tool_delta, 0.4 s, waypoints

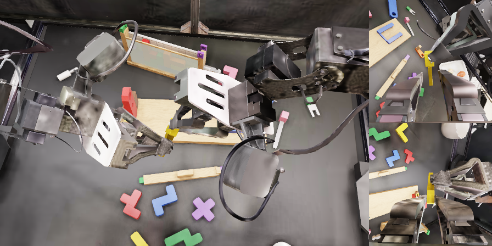R -11 418 193, -66 75 2, -75 -66 -4, 12. L -38 433 173, 76 65 4, 49 -54 -68, 23. Camera 699, -1 90 43, 100 1 0

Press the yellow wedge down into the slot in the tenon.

R500500500500500500488 L503498448500500500501
